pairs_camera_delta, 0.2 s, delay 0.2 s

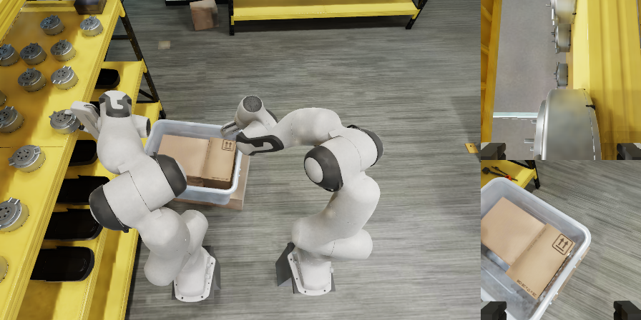R 0 -146 1248, -15 20 97, 88 -41 22, 76. L -621 -148 1030, -99 -10 6, 1 49 87, 78. Camera 1261, -1 -49 -87

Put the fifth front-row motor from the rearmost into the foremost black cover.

R: position x=+0 y=+0 z=+0 grip=+2 | L: position x=-3 y=+0 z=-1 rotation rx=-0.1 ry=+0.7 rz=+0.5
